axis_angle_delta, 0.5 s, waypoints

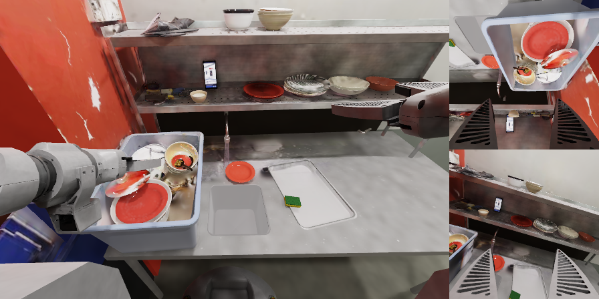R 244 -264 701, 93 4 -36, 14 -95 27, 119. L 240 261 529, 78 -3 -62, 1 100 -3, 119. Base. Head 0 39. Camera -105 24 852, 78 0 -63, 0 -100 0

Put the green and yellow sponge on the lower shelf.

right position: 0.0 0.0 0.0
left position: 0.0 0.0 0.0; gripper: 12.0
base: 2.5 -0.1 -0.3
